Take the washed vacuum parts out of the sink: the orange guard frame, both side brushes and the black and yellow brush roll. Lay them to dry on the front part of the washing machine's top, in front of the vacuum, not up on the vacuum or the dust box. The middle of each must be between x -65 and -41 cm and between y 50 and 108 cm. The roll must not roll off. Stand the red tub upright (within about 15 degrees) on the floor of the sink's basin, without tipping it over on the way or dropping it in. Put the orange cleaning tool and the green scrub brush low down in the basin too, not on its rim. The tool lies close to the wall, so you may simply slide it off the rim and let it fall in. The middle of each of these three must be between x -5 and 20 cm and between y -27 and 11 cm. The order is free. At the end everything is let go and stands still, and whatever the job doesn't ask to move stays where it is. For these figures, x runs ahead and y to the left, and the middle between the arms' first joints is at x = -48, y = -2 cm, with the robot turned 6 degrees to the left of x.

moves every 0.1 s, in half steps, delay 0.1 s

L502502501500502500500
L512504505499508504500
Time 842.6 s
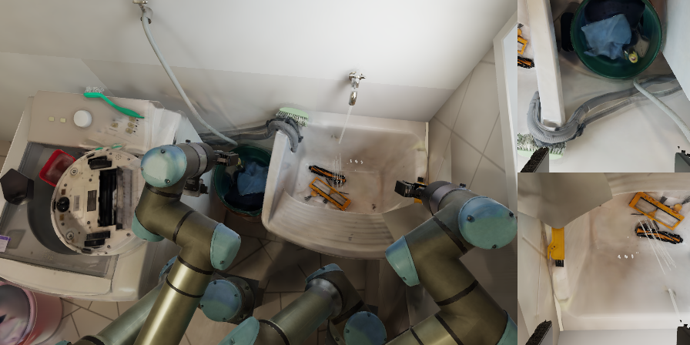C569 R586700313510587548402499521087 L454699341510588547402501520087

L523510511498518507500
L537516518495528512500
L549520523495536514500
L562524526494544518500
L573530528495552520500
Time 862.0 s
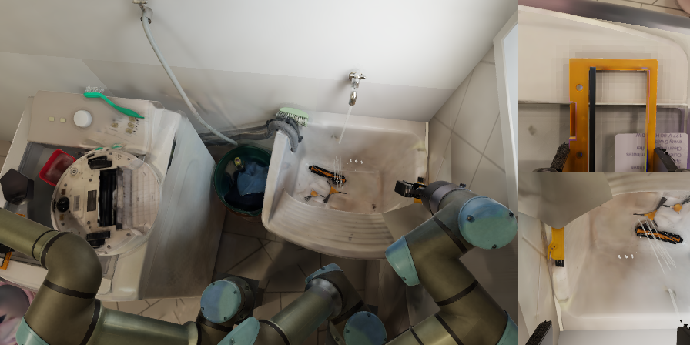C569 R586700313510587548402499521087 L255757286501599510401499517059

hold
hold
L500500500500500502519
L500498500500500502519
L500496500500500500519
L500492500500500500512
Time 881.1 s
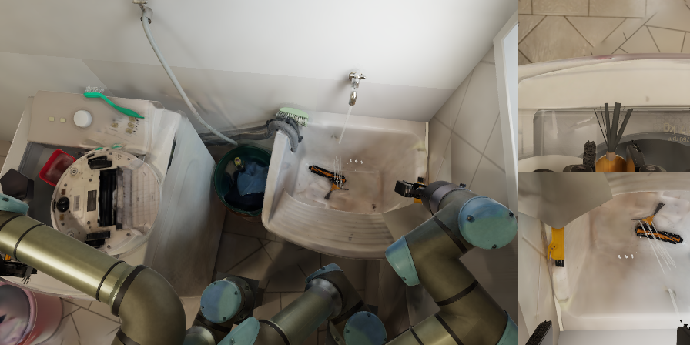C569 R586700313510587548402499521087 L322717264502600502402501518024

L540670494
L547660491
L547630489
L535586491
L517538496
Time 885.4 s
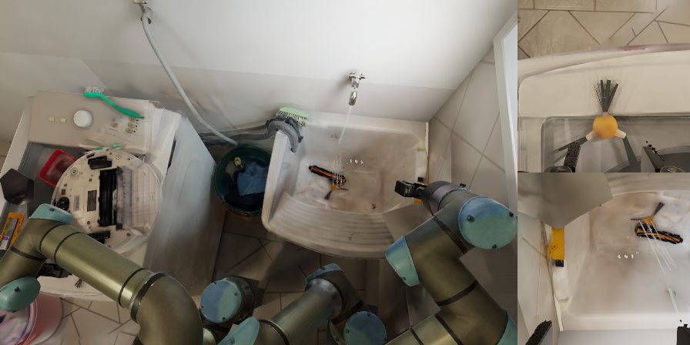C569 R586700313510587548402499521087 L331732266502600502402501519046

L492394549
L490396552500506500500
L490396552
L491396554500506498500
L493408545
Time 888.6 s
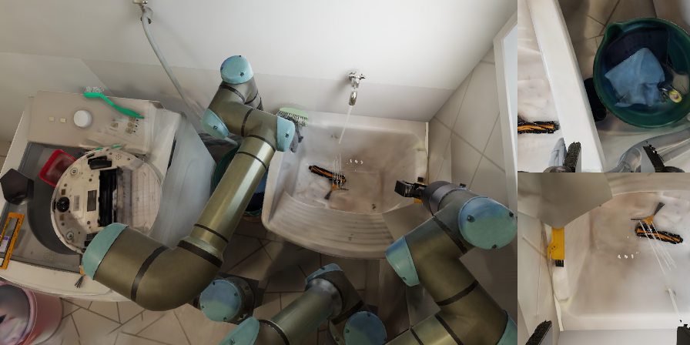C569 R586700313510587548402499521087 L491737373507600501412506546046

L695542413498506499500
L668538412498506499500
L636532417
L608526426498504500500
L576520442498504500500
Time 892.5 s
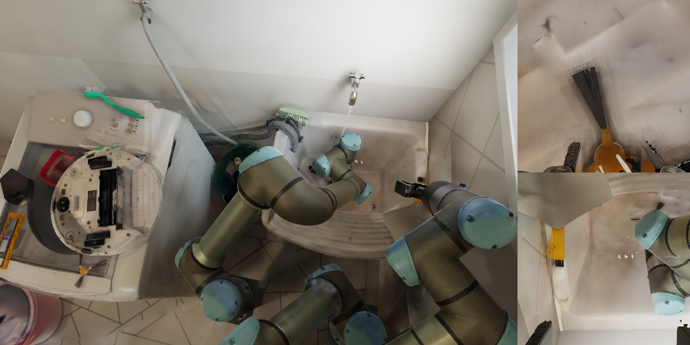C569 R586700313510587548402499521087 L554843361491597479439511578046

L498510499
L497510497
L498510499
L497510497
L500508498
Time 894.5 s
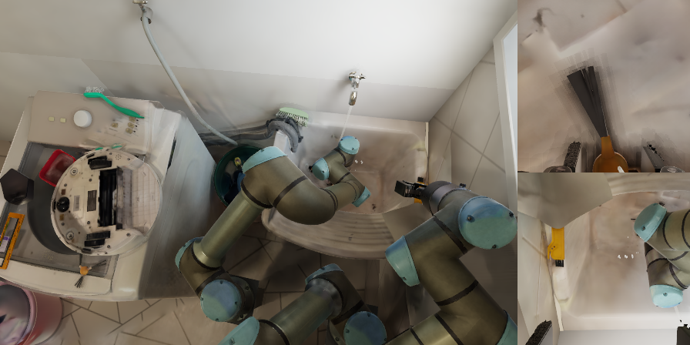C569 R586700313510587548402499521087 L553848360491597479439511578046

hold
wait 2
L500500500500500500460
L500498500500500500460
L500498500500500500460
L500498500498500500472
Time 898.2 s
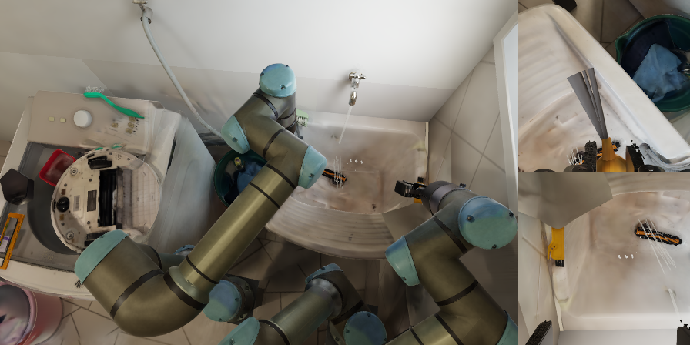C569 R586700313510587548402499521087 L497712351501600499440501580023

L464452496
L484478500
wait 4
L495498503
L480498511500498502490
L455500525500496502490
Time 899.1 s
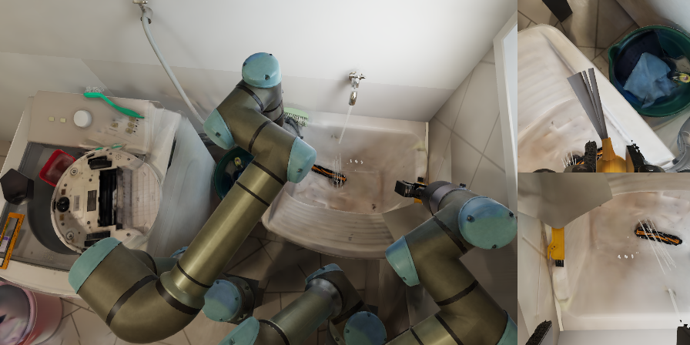C569 R586700313510587548402499521087 L492706351500600500440500580023

L429502538500492500490
L402504547500488498490
L379504552500486498490
L355504554498484500490
L329506550498482500490
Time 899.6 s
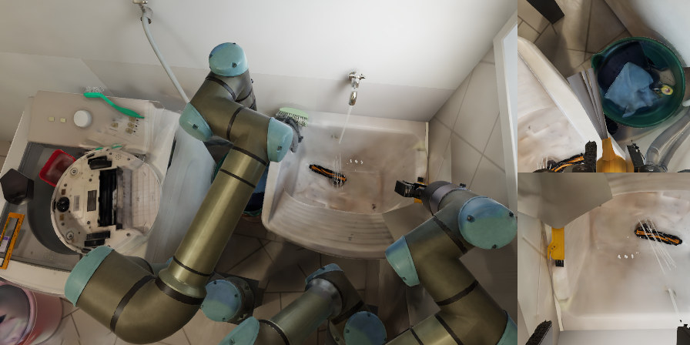C569 R586700313510587548402499521087 L469706361501600500433500574023

L308506541500480498490
L287508530500478498490
L270506513500478498490
L257508494500476498490
L247510467501476498490
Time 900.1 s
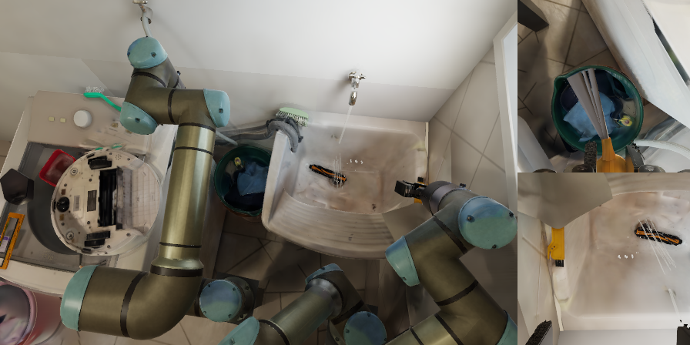C569 R586700313510587548402499521087 L426707367501600500423501563023

L244510445501474498490
L243510419502474500490
L250510395501474498490
L260512369502476500490
L272514350501476498490
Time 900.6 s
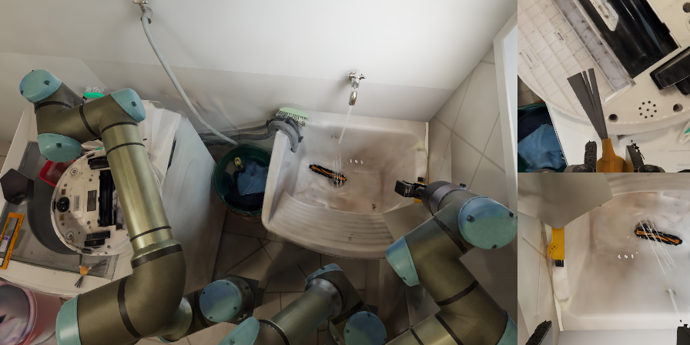C569 R586700313510587548402499521087 L369709350502600502412501547023

L293514335502478500490
L313514324502478500490
L338512317502478500490
L363512317500480500490
L385512324500482500490
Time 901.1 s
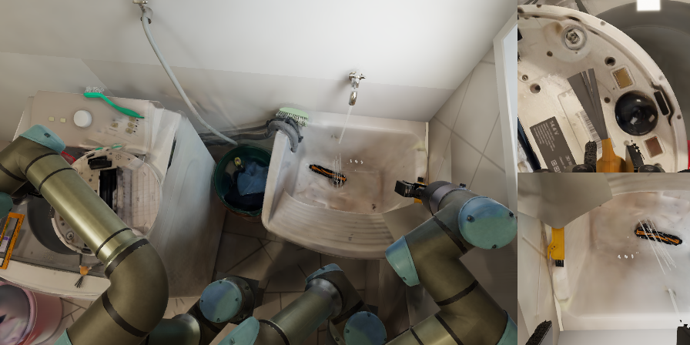C569 R586700313510587548402499521087 L325711312502600504405501531023

L409512337500484500490
L428510357502486500490
L446508381502490500490
L464506412502492500490
L478504446
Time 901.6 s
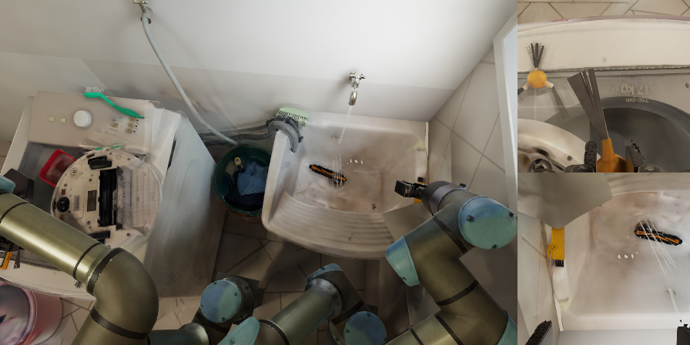C569 R586700313510587548402499521087 L307713279501600505402500521023

L492504477
L497502495
hold
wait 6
L498520500
L491564504
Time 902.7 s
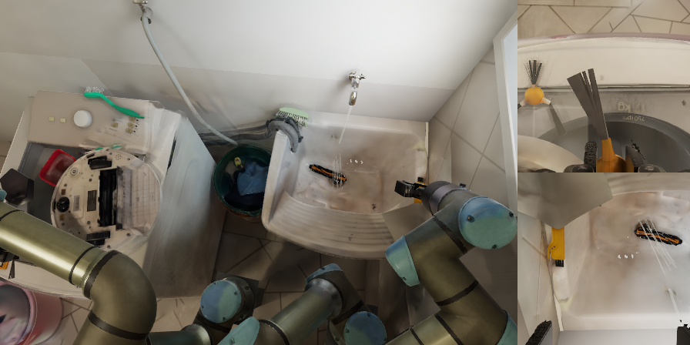C569 R586700313510587548402499521087 L305714274501600505402500519023

L487626505
L491668504
L504682499
L513662495
L515612494
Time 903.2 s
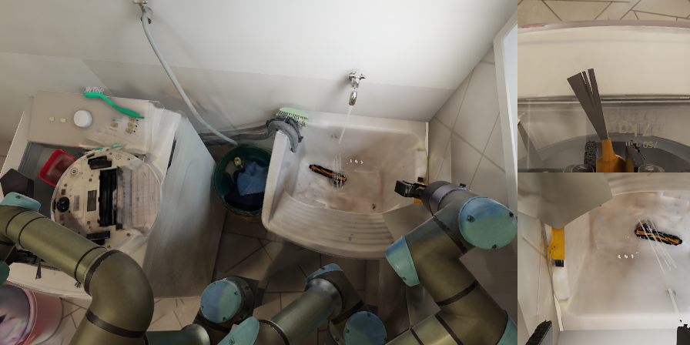C569 R586700313510587548402499521087 L304744275501600505402500519023

L508552498
L502514500
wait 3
L500502500
L500504500
L502506500
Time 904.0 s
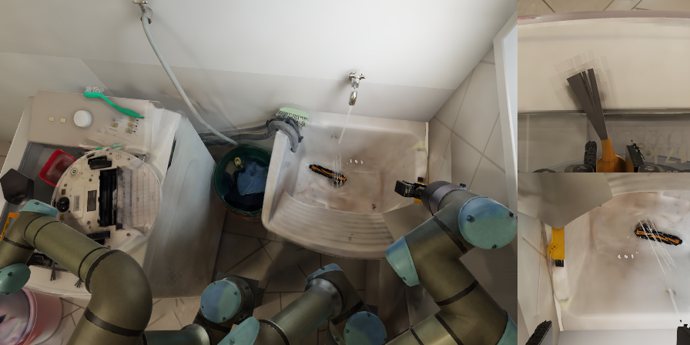C569 R586700313510587548402499521087 L305754274501600505402500519023

L502506500
L502506500
L500504500
L500506500
L500506500
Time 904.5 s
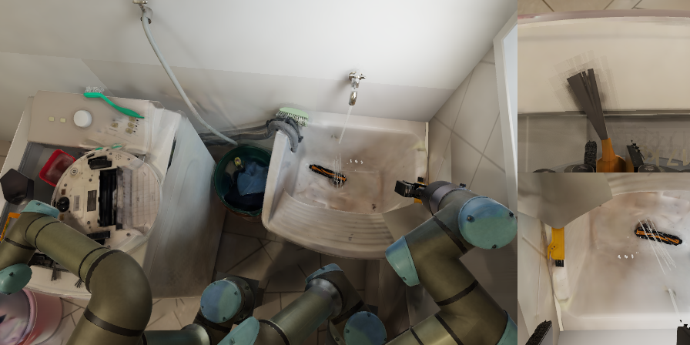C569 R586700313510587548402499521087 L305755274501600505402500519023

L502508500
L502506500
L502506500
L500504500
L500506500
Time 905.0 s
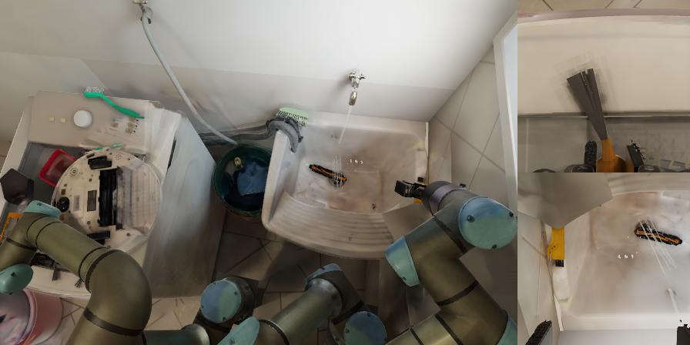C569 R586700313510587548402499521087 L305756274501600505402500519023

L500508500
L502506500
L502506500
L500500500
hold
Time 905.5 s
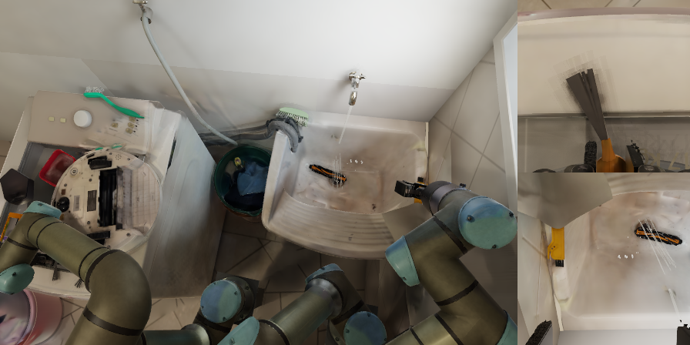C569 R586700313510587548402499521087 L305757274501600505402500519023

L500498500
hold
hold
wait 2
L500498500500500502523
L500498500500500502523
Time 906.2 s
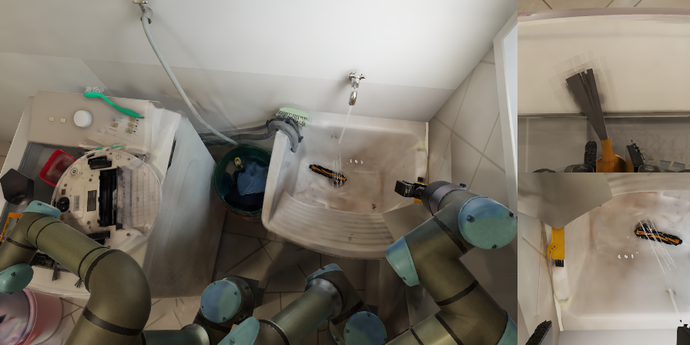C569 R586700313510587548402499521087 L305756274501600505402500519023

L500496500500500500523
L502494500500500500515
L500472500
L500454500
L506416499
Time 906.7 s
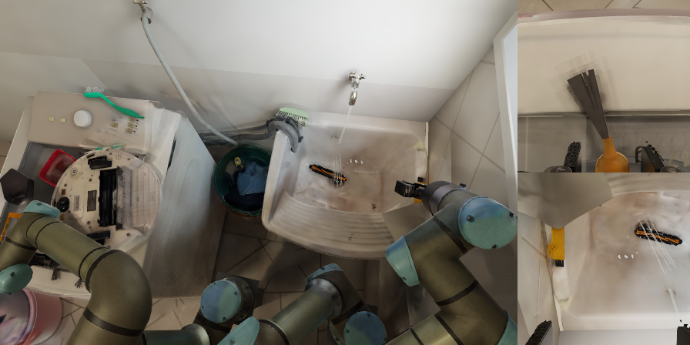C569 R586700313510587548402499521087 L305754274501600505402500519046

L512396499500496500500
L530382497500492500500
L541384498500488500500
L560390493500486500500
L566394494500484500500
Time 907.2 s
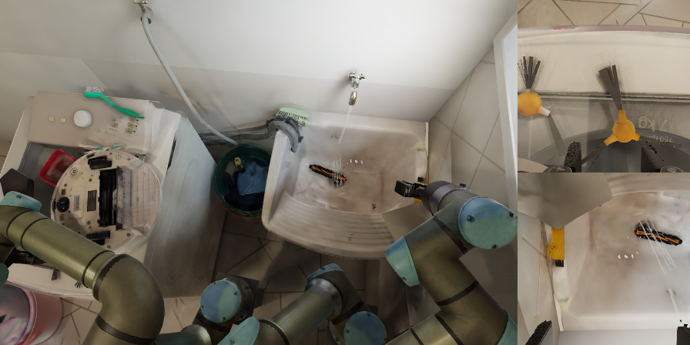C569 R586700313510587548402499521087 L311731274501600505401501514046

L576400492500482500500
L574402492500480500500
L568414494500482500500
L558426494500484500500
L534456498500492502500
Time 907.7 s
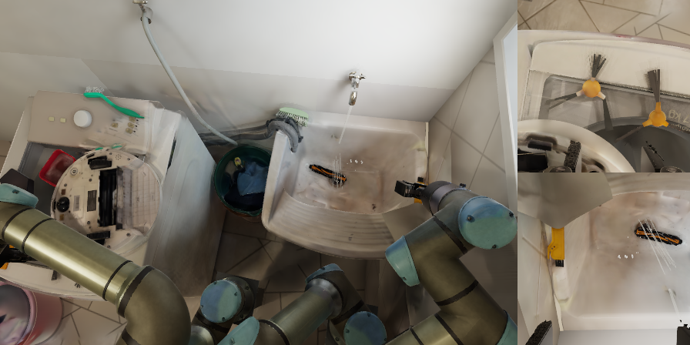C569 R586700313510587548402499521087 L327710272501600505400501500046

L514480499
hold
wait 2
L497500505
L492498518500496500500
L483496539500492498500
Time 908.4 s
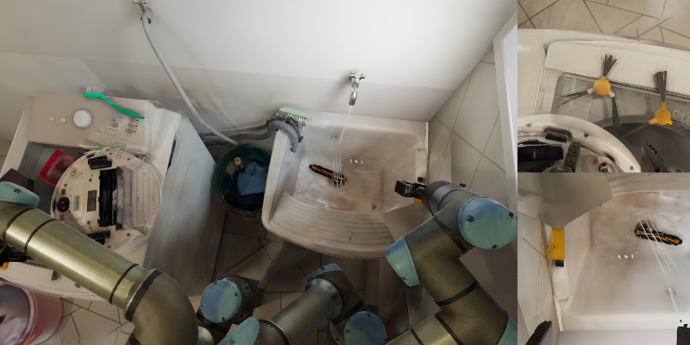C569 R586700313510587548402499521087 L330706272500600505400501497046

L474494564500486498500
L470494588500482498500
L467494609500478500500
L467496627500476498500
L470498645500472498500
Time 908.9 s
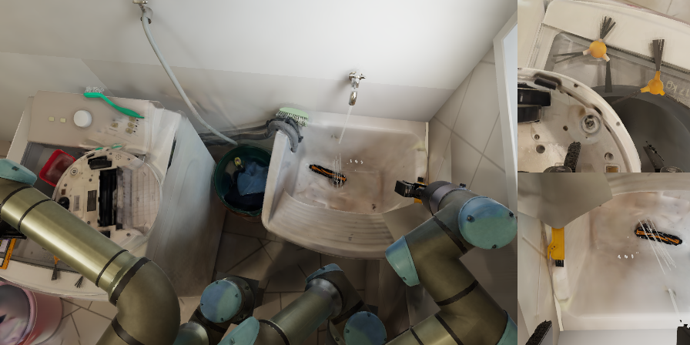C569 R586700313510587548402499521087 L324705290501600505401502484046

L476502662500470498500
L483506675500468498500
L492510685500468498500
L504516693500466498500
L518520699500466498500
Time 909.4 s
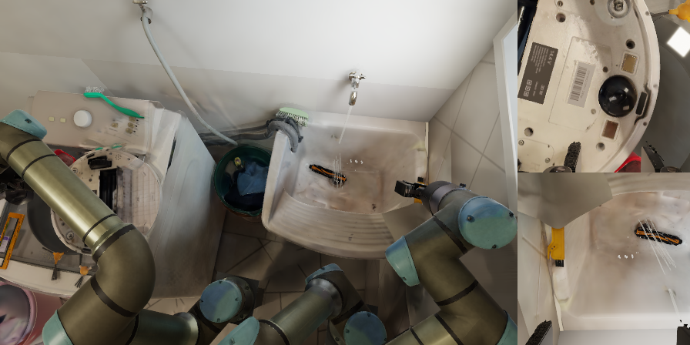C569 R586700313510587548402499521087 L320706332501600505409503459046

L532524698500464498500
L543528693500466498500
L554532687500466498500
L562534676500470498500
L567536665500470498500
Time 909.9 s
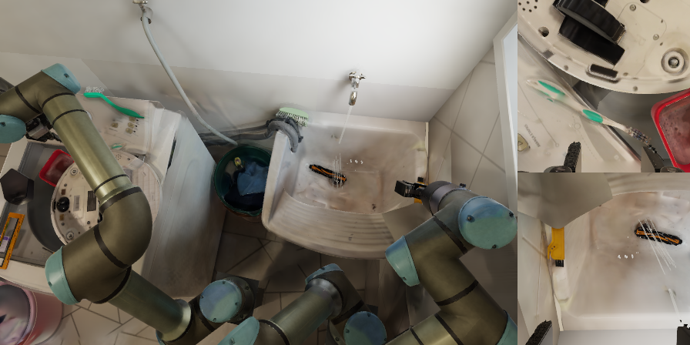C569 R586700313510587548402499521087 L328711371501600505421504438046

L571536647500474498500
L569534629500476498500
L566530609500480498500
L554526588500482500500
L542520564500486500500
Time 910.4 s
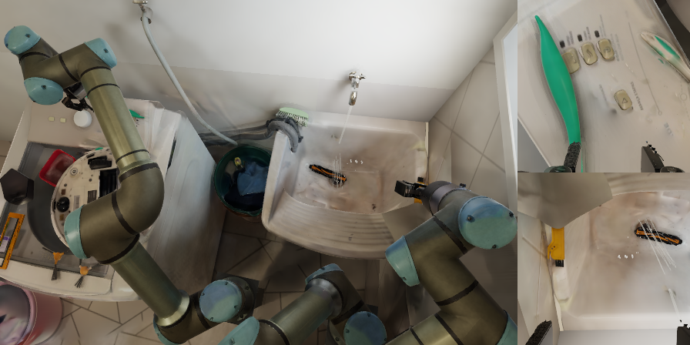C569 R586700313510587548402499521087 L344718401501600505435505425046

L526514539500492500500
L513506518
L503504505
hold
hold
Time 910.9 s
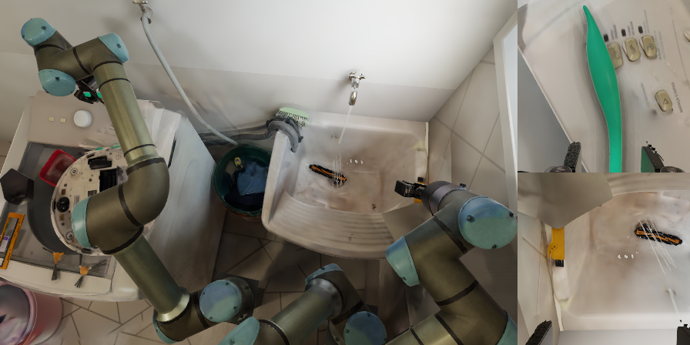C569 R586700313510587548402499521087 L348720408501600505438505422046

hold
L500506500
L500510498500496500500
L497514497
L497510495500494500500
L497510495
L497510495
L497508495500498500500
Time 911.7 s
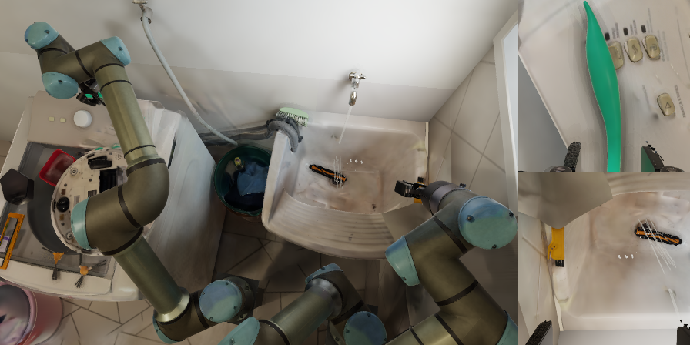C569 R586700313510587548402499521087 L348724408501600505440505420046

L497508497
L499508496
L500510498500498500500
L500510498
L498510499
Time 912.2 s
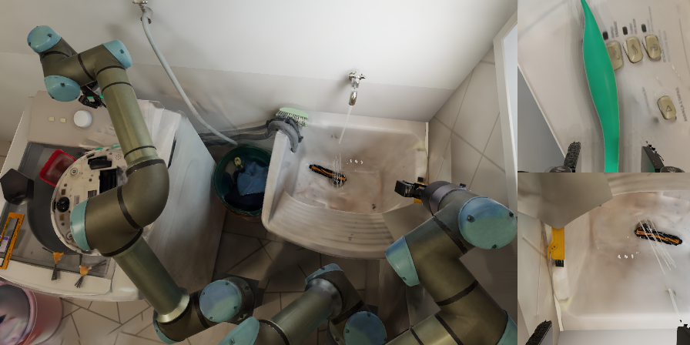C569 R586700313510587548402499521087 L348726407501600505441504419046

L500506498
L500504498
L500504498
L500506498
L500504498
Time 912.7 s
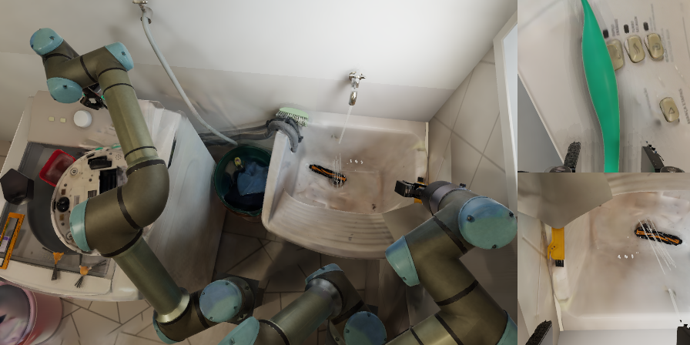C569 R586700313510587548402499521087 L348729407501600504442504419046

L500502500
L500502500
L500502500
L500504500
L500504498
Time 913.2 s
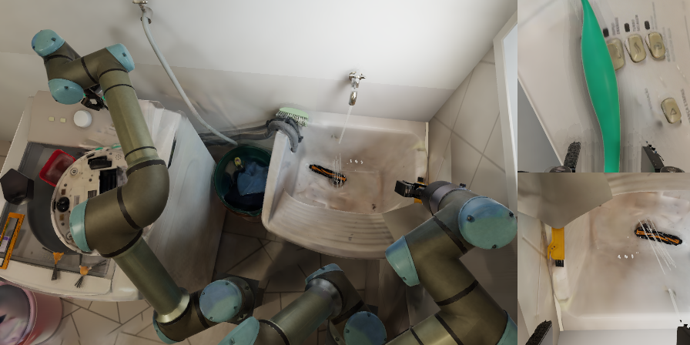C569 R586700313510587548402499521087 L348730407501600504442504419046

L500504498
L500502498
L500500500
L500500500
L500502500
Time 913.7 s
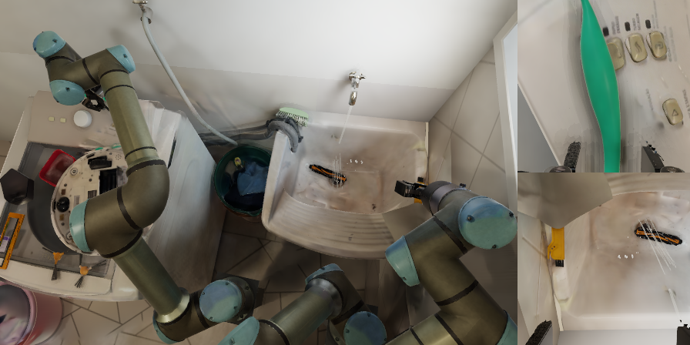C569 R586700313510587548402499521087 L348731407501600504442504419046

hold
L500502498
L500502498
L500502498
hold
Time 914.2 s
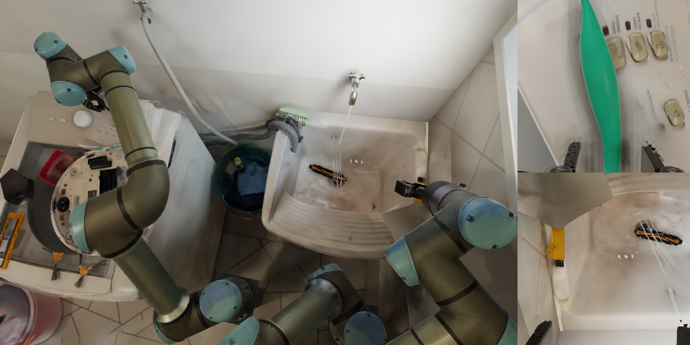C569 R586700313510587548402499521087 L348732407501600504442504419046

hold
hold
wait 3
L500500500500500500460
L500498500500500500460
L500498500500500500460
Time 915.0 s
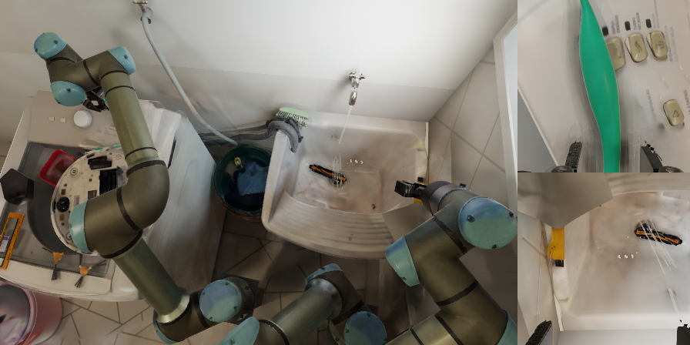C569 R586700313510587548402499521087 L348732407501600505442504419036

L500498500500500500472
L501478498500500500487
L501458498500500500490
L512428481500498500490
L520418464500498500490
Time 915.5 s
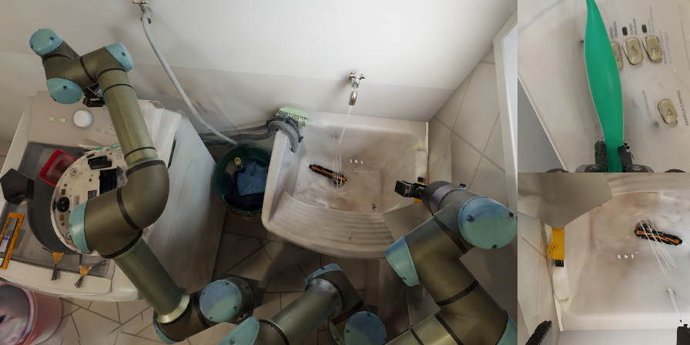C569 R586700313510587548402499521087 L348727406501600505442505419010

L537416440
L544418429499498502490
L550426418
L550428418498496500490
L550430418498496500490
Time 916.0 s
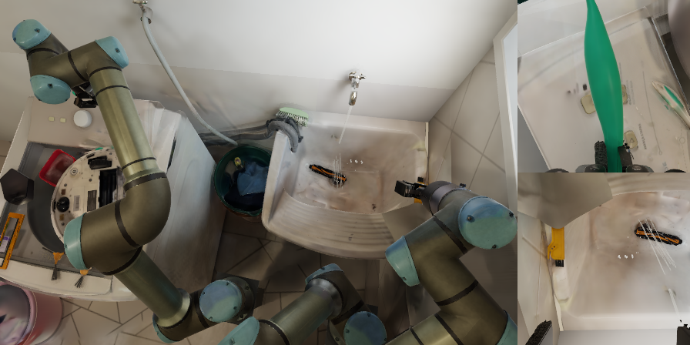C569 R586700313510587548402499521087 L356709392500600504443503418010

L552430419
L552430417498498500490
L550430418498498500490
L550432418498496500490
L548432420
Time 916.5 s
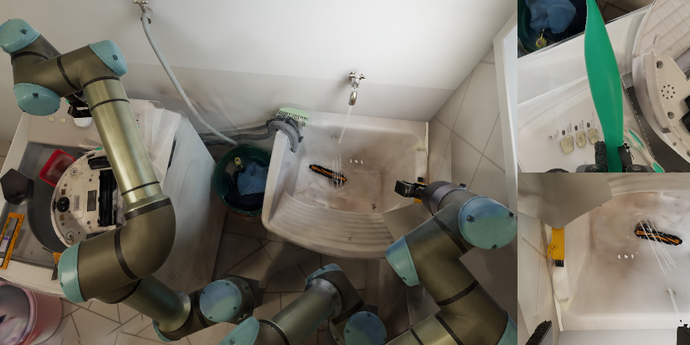C569 R586700313510587548402499521087 L368691371500600502446502416010

L544440427498496500490
L537448440
L522472466
L509488485
hold
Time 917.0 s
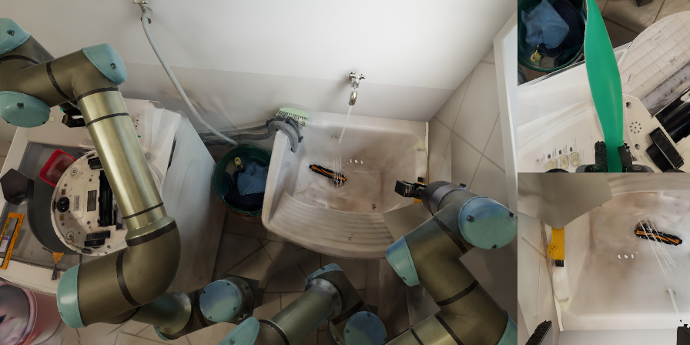C569 R586700313510587548402499521087 L375681360500600502447501415010

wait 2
L508504506
L528512520498498499490
L558524541
L591538562497496497490
L626552578497494497490
L658560583495492497490
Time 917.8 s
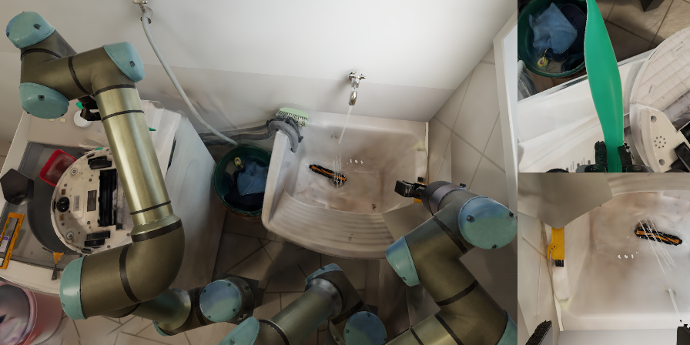C569 R586700313510587548402499521087 L386686368501600500449501414010

L687570582493492498490
L712578576493492498490
L734586562493490498490
L751592541491490498490
L762596518491490498490
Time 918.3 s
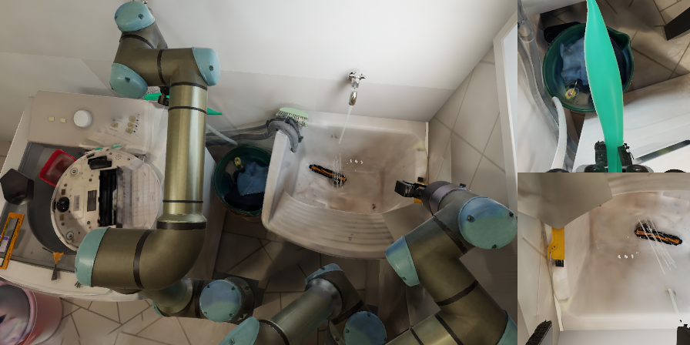C569 R586700313510587548402499521087 L431702384502600496455497411009

L766596492490490500490
L762598467490490502490
L753594442491490504490
L737594423491490506490
L714586408493490506490
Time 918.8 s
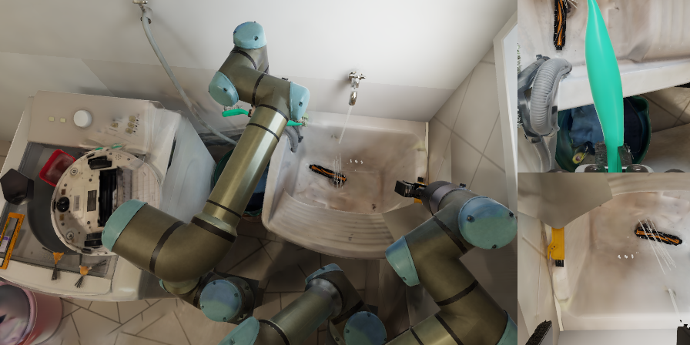C569 R586700313510587548402499521087 L490723379502599489462491408009

L690580400493492506490
L662572396495492505490
L632560402496494507490
L603552415498494507490
L573536435497496505490
